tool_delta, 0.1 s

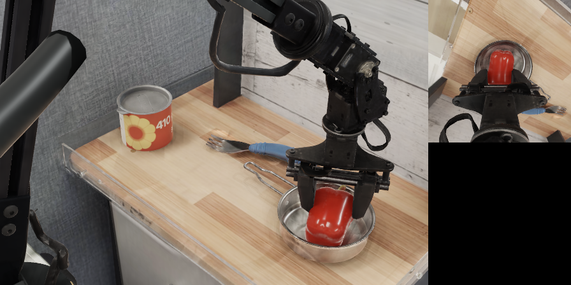R 119 405 449, 2 100 3, -97 2 24, 41. Camera 446, 0 59 80, 100 0 0

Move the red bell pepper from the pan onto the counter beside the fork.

R503499487500502500481
